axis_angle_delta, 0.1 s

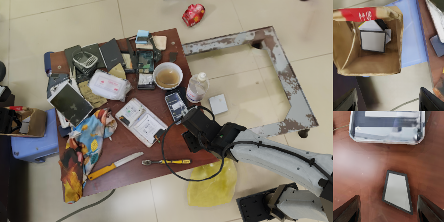R 279 -130 36, 33 10 -94, 26 -96 -1, 56. L 427 426 145, 11 0 -99, -28 -96 -3, 61. Camera 146 12 768, 31 -9 -95, -25 -97 1

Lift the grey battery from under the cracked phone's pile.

right position: 0.3 -0.6 -2.0; rotation: -0.64 0.68 -0.36 2.7; gripper: 5.6
left position: 0.0 0.0 0.0; rotation: 0.18 0.98 0.06 0.1; gripper: 6.1
